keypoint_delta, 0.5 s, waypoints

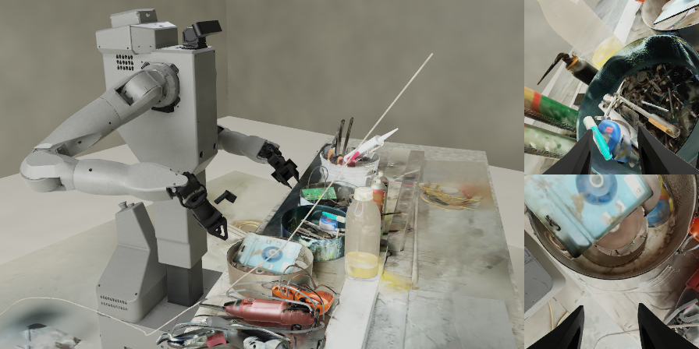R -127 701 1378, 45 86 23, 47 -1 -88, 43. L 126 704 1824, 40 32 -86, -75 65 -11, 35. Camera 907, 0 34 94, 100 0 0

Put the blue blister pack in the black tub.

R499503500496499507500501499 L518481413439543521414520467
